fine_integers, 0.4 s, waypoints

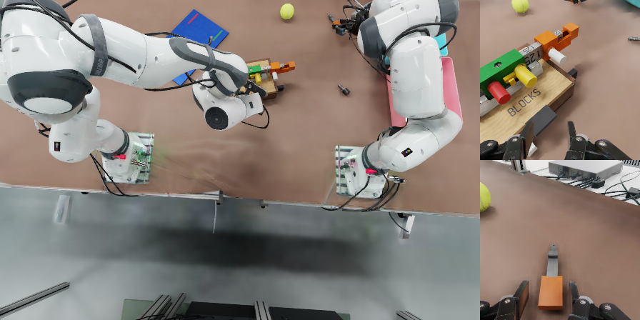R 709 -437 15, 62 53 -58, 65 -76 0, 47. L 206 -30 141, 58 -34 -74, -50 -87 0, 40. Camera -246 9 1035, 22 1 -98, 6 -100 0
70853,-43681,1539,-23876,-8731,-12296,4680,20601,-3038,14139,26751,-7149,10322,3976

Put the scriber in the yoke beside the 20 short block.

70787,-43848,1921,-23871,-8696,-12346,4639,20583,-3053,14142,26742,-7125,10324,4035
